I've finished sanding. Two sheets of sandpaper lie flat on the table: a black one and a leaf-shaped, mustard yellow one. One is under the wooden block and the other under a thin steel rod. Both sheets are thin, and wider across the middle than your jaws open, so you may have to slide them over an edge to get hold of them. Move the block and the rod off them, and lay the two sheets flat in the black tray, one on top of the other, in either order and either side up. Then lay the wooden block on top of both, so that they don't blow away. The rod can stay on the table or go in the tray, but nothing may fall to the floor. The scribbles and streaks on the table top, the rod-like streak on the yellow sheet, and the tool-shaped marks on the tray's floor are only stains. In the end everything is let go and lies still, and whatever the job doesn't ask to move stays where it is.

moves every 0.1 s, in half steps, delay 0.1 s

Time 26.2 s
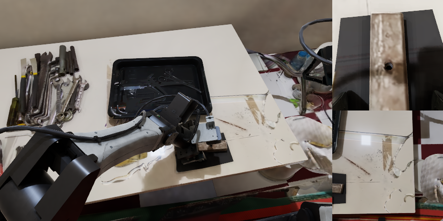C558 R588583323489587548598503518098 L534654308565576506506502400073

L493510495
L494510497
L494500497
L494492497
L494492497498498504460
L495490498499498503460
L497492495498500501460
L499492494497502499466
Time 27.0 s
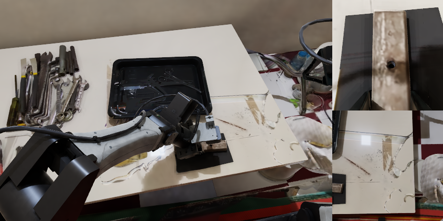C558 R588583323489587548598503518098 L533654309563577507508503400032

L499492494497502499471
L499492494497502499471
L499492494497502499471
L500462496
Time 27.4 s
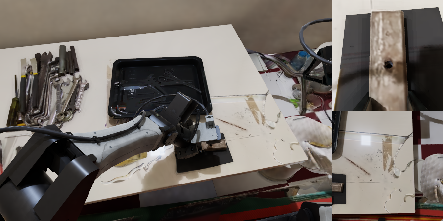C558 R588583323489587548598503518098 L533654309563577507508503400030

L500432496
L506404503504502495490
L518408515510502490490
L516388525516502484490
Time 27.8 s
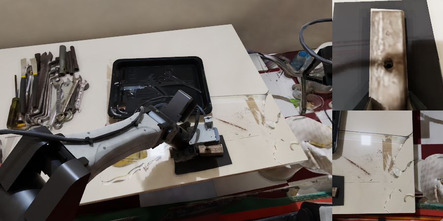C558 R588583323489587548598503518098 L529651304557582500508494401030

L510368529518500483490
L503352530520500482490
R471512498500486500460 L487358535523486480490
R442522496499472498460 L466376533524472482490
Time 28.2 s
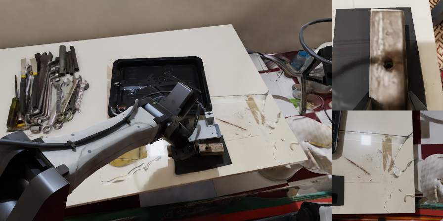C558 R587583323488587548598503519088 L527642302557582499509493401030

R444524495499472498469 L459408530517470486490
R446522494502470499487 L443438525513466490490
R441522494503468498494 L431456525511462491490
R438522492502466499500 L425460522510462494490
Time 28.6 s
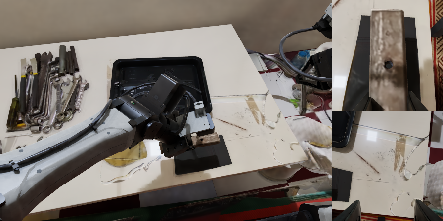C558 R579588323483588544595503532047 L520632303559580511521497402030

R435522491502464499500 L422450525512460493490
R432524490503464501500 L422448525514460492490
R435524491503464501500 L427452525514462492490
R436524488500464500500 L424454524514462492490
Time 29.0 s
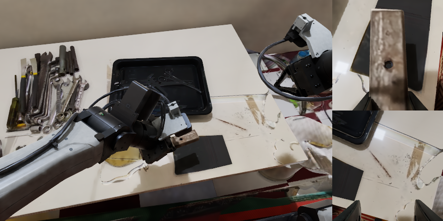C558 R568592322476588541587501548047 L507631302555581521539498408030

R431524488500462500500 L420456525515460494490
R433526492500464500500 L423456523513462495490
R432534493498464501500 L422454525515460494490
R432536493497462499500 L419456523515460494490
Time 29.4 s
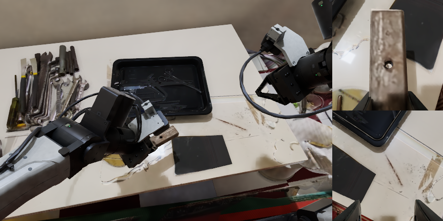C558 R558594321470588537577500563047 L494629302550581531555499416030

R435534491496464500500 L420460520513462495490
R433534492497462499500 L418460521513460495490
R431536491497460499500 L414462519512460498490
R432534490497462499500 L418466517511462499490
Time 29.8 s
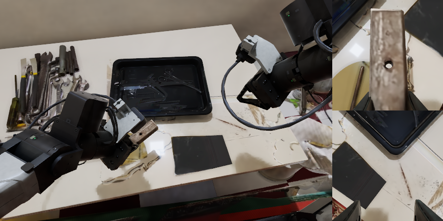C558 R548599321464588531565500576047 L482626302543580541570500428030

R431536488497462499500 L417466515512462498490
R430536489497460499500 L412466515512460498490
R433534487496462500500 L416466513511462499490
R433534487496462500500 L415466516512462498490
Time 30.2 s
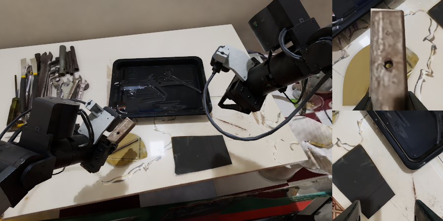C558 R538604320461589523550500587047 L468625302534580549582500443029

R430528489498460501500 L411466513513462499490
R431522491499462503500 L415468511512464500490
R426518496502462503500 L415466511512464500490
R423512498504460507500 L410468512512462500490
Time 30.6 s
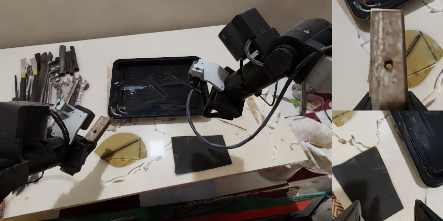C558 R527611318460591512532502595047 L453622302523580555592500461029

R426510496504462507500 L414470510512464500490
R425512494501460506500 L413470508511464503490
R423514493501458506500 L410470507511464503490
R425512494501460506500 L413470508511464503490
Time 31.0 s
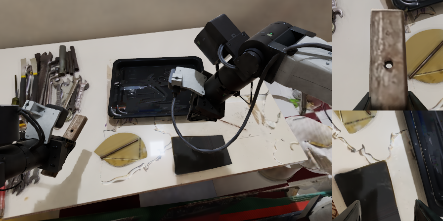C558 R517615318459591504514502599047 L440621301513580558598500479029

R424516492500460504500 L410468507511464503490
R423514493501460506500 L407466506511464503490
R428516490500460504500 L413462508514466504490
R430518487499460503500 L411458509515466506490
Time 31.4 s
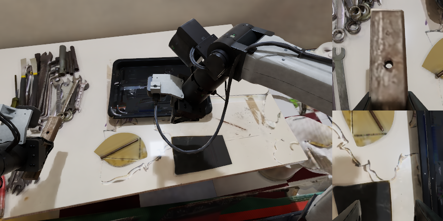C558 R507618318458591498499502600047 L428622300503581558600500496029

R429520487499458503500 L406454509515464506490
R431518488498460505500 L407452511516464507490
R429522487498458505500 L436450518516476507490
R430520487498460504500 L460452523516486507490
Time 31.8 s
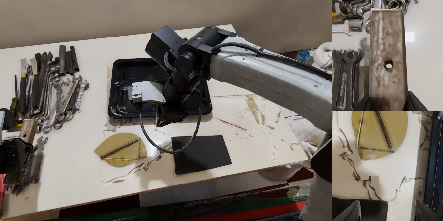C558 R497623318461591490480503598047 L416622298493582557599500513029

R432518486498462505500 L474454524514492508490
R451512486498472505500 L476456523514494508490
R461508488498476505500 L477454524514494508490
R465506490498478505500 L479454523516496507490
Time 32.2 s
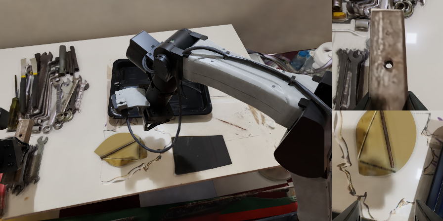C558 R489626317463591483466503594047 L414621299491581558599500515029

R462508489498478504500 L481464520513496507490
R465512487497480502500 L488478511507498505490
R468512488498482504500 L494488506
R473510488496484505500 L496492505
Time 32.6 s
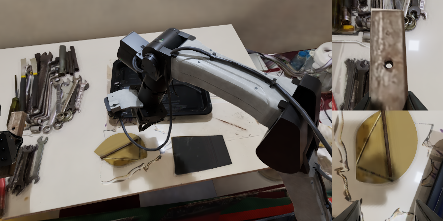C558 R484627317465592481458503591047 L412616301488578561599502517029

R475508489496484505500 L497496502
R474508490496484505500
R475508489496486505500
R480506488498488504500
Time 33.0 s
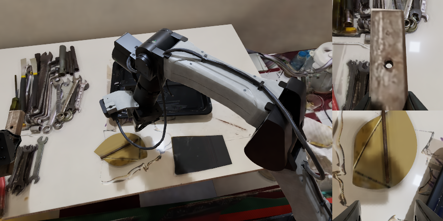C558 R481628318465591479454503589047 L412616301488578562598502517029

R486504487497490502500
R489502488497492502500
R490504490496494505500
R492506491495494503500
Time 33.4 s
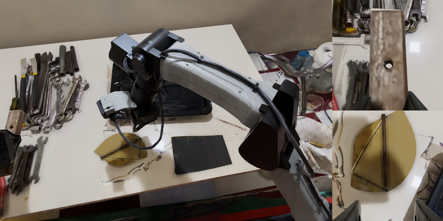C558 R480628317465591479452502587047 L412616301488578562598502517030

R495506487494496501500
R494506490
R494504494
R498502497
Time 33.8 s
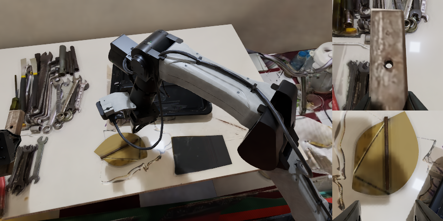C558 R479629316465591477450503587047 L412616301488578562599502517030

hold
hold
hold
hold
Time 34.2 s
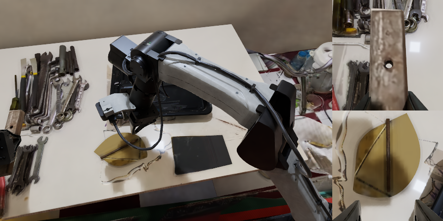C558 R479629316465590476450504586047 L412616301488578562599502517030

R484524493
R471550484
R469564478
R473578472496504493500
R471580477496506493500
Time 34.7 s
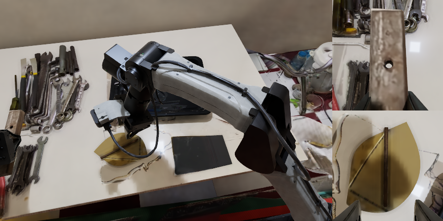C558 R474634314463590476448501585047 L412616301488578562599502517030

R476574482496508493500
R484572484498508492500
R491564489499508494500
R496556493499508494500
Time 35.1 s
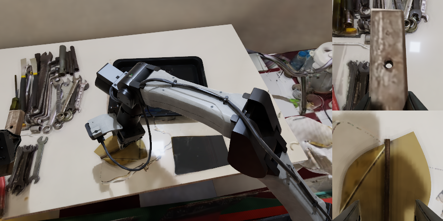C558 R468645310463589475448502585047 L412616301488578562599502517030

R500548496500508491500
R501544497500506491500
R503540501501506493500
R502536503502506495500
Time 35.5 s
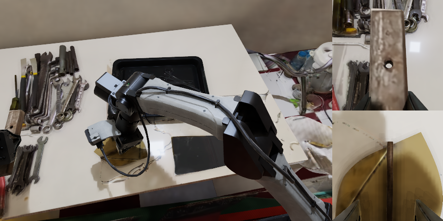C558 R467650309464590474448503585047 L412616301487578562599502517030

R506534503502506495500
R508536502502506495500
R507540501501506493500
R507532501501506493500
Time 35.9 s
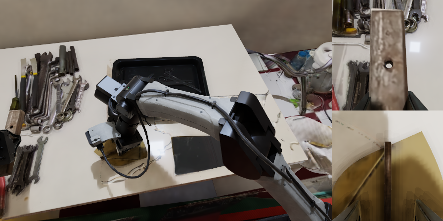C558 R467653309463589475448503586047 L412616301487578562599502517030

R507524501502506495500
R508520502502506495500
R508518502502504495500
R506514503502504495500
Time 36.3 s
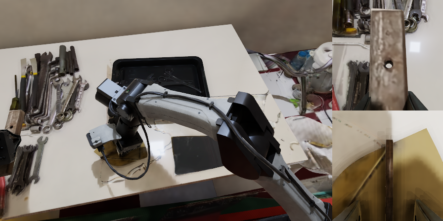C558 R467654308464590474449503586047 L412616301487578562599502517030

R506514503502504495500
R506512503502504495500
R505512502
R504510500
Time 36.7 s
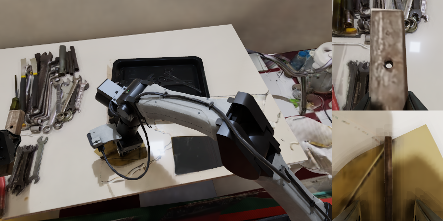C558 R467655309465590476450504586047 L412616301487578562599502517030

R502506499
R502506499
R502506499
R503506501
R502506499
R502506499
R502506499
R502504499
R502502499
R502500499
R502500499500500500460
R502500499500500500460
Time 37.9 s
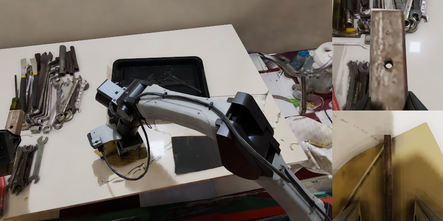C558 R467655309464590476450503587035 L412616301487578562599502517030

R505500497499500498477
R505500497499500498494
R505500497499500498495
R505500497499500498495
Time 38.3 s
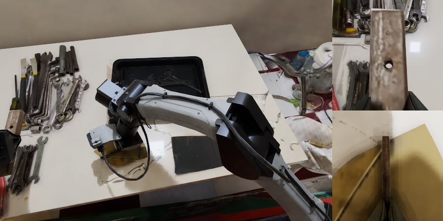C558 R467655309464590476450503587006 L412616301487578562599502517030

R521462500
R535424501499504498495
R560424505500506500495
R578428511503508505495
R583432522506510510495
R553432530508510514495
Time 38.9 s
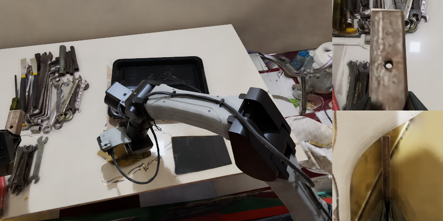C558 R478655306470592474453510588006 L412616301487578562599502517030

R552432531508508514495
R556434526507506517495
R570434527507508517495
R547434526509504516495
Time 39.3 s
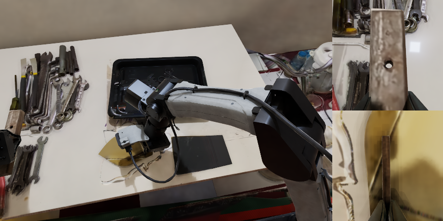C558 R490654307470592476458511590006 L412616301487578562599502517030

R546436525510504517495
R554440522510504517495
R571440524509506516495
R545438527510504517495
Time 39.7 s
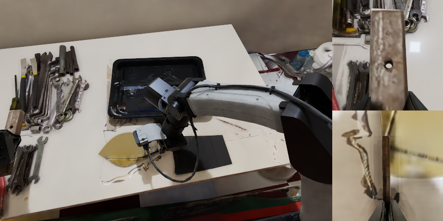C558 R502654308470592477463511592006 L412616301487578562599502517030

R544440526511502519495
R551444522511502519495
R570446522510504517495
R543444524510502517495
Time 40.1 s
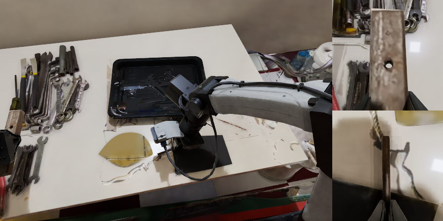C558 R516653310469593479468510594006 L412616301487578562599502517030

R541446523510502517495
R550450520508502518495
R569450521508504518495
R543448519511502519495
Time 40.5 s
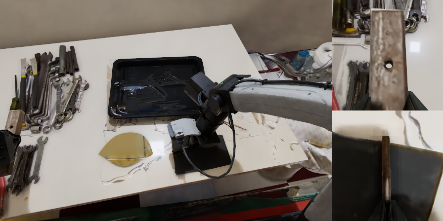C558 R525652311468593480472510595006 L412616301487578562599502517030

R541450516511500519495
R550454515510500517495
R569456521509504516495
R545454518509500516495
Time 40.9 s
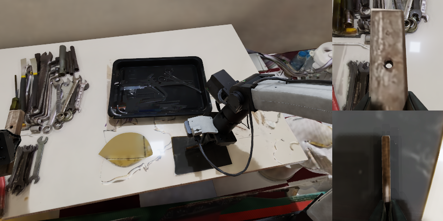C558 R536652312466592483476509597006 L412616301487578562599502517030

R545456514510500517495
R553458512510500517495
R572458514509502516495
R546458516511500515495
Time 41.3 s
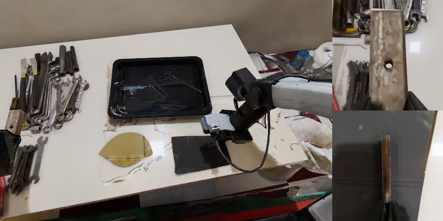C558 R547651314464592484481509598006 L412616301487578562599502517030

R546460516513498515495
R554462513512500514495
R573462516512502514495
R547462515514500513495
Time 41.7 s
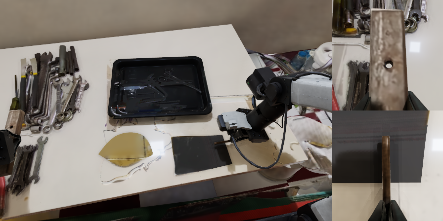C558 R558651315463592485485510598006 L411616301487578562599502517030

R547464515514498513495
R557464516514500513495
R570466518513502511495
R549466518515500510495
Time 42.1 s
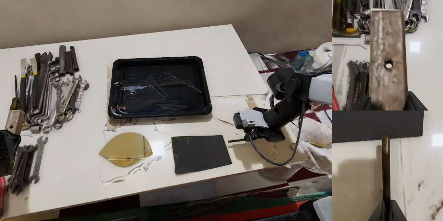C558 R571650315461591487490510599006 L411616301487578562599502517030

R533480518515496510495
R524492518515496510495
R522500515514498508495
R518504511509498508495
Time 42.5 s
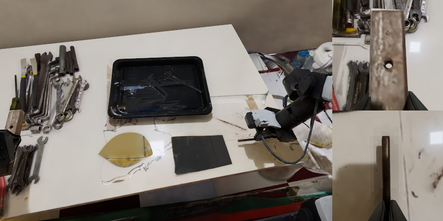C558 R576651315461591488490508599006 L411616301487578562599502517030

R515500514509498508495
R512494516511498507495
R506494515511498507495
R501494513511500507495
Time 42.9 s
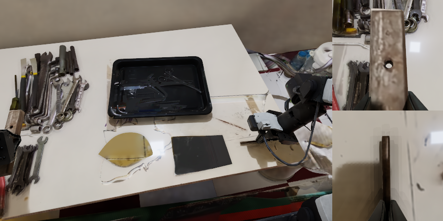C558 R579655315460591488490508599006 L411616301487578562599502517030

R501498513508500507495
R499498514508500507495
R501498513508500507495
R502498512507500505495
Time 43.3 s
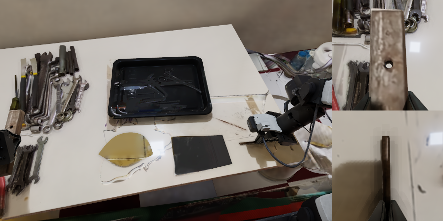C558 R579656315459591489489508599006 L411616301487578562599502517030

R502498512507500505495
R502498512509498504495
R502498512509498504495
R502498512508498502495
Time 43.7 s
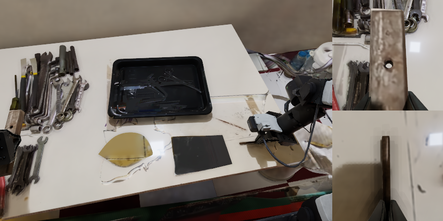C558 R578656315458590489490508599006 L411616301487578562599502517030

R502498512508498502495
R502498512508498502495
R502498512508498502495
R502498512508498502521
R502498512508498502521
R503498514508498502515
R505498513507498501500
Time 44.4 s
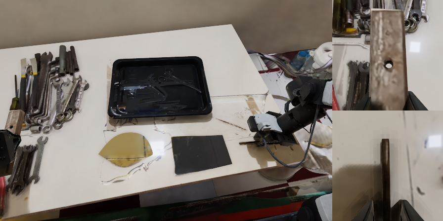C558 R578656315457590489490507599025 L411616301487578562599502517030

R507498512507498501500
R507498512507498501500
R498454513506498499540
R489410513507498496540
R463412521509496488534
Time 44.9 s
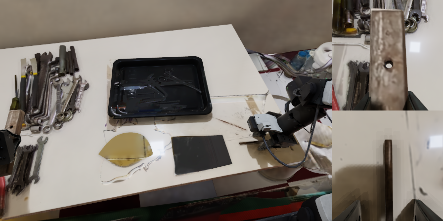C558 R578655314457589486489510599056 L411616301487578562599502517030

R438424537520496482516
R422446528513498479507
R447456523509504483500
R448458525510508485500
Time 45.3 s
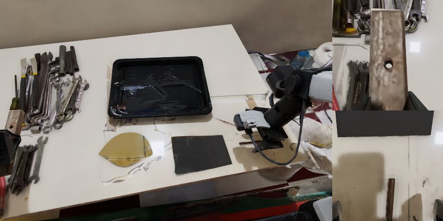C558 R567648314468593484482511598080 L411616301487578562599502517030

R438462524509506483500
R420464520507502480500
R440468520506506485500
R442472519506506485500
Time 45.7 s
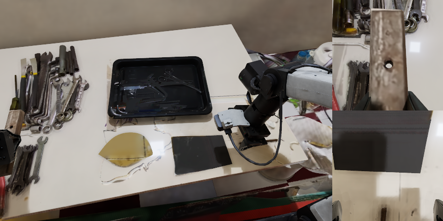C558 R557647314479596484481512597080 L411616301487578562599502517030

R433470520506506483500
R420470520506502483500
R437470519507504487500
R447470521507506492500
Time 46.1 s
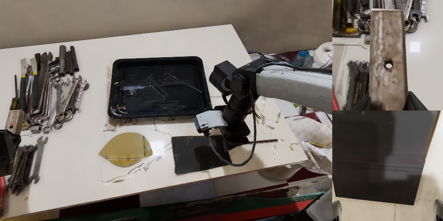C558 R546647314491598482480516597080 L411616301487578562599502517030

R452468520508506493500
R449468520507502496500
R455470518507502496500
R461470517506502499500
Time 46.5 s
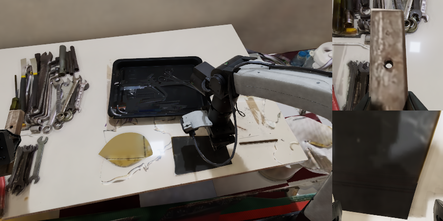C558 R539646314499598481481518597080 L411616301487578562599502517030

R468470516507502501500
R470468517505502502500
R472470516505502502500
R470470517506502503500
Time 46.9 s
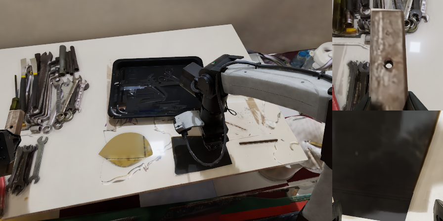C558 R536646315503598481482519596080 L411616301487578562599502517030

R471470514506500503500
R476470514506500503500
R480470514506500506500
R485470513506502506500
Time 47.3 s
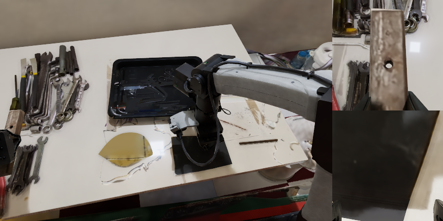C558 R533646315506598481482519596080 L411616301487578562599502517030

R487470514505502509500
R487470514505502509500
R486470512505500509500
R490474510504500507500
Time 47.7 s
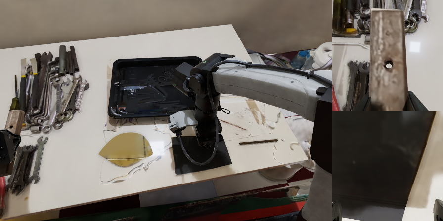C558 R533645315505598482483519597080 L411616301487578562599502517030

R494482506503500505500
R495486503
R497488502
R497488502
